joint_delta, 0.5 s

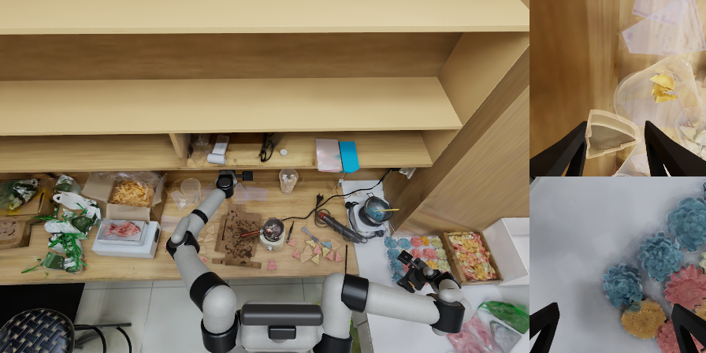R joints -28 100 -64 -82 40 -13 -43, 237 -549 83, 23 24 -94, 71 -71 -1, 89. L joints -56 29 -53 -73 -21 33 -51, 645 199 181, 47 5 -88, -88 -4 -48, 45. Camera -114 45 1346, 55 -1 -83, 0 -100 1

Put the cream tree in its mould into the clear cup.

L542607605599460345490495
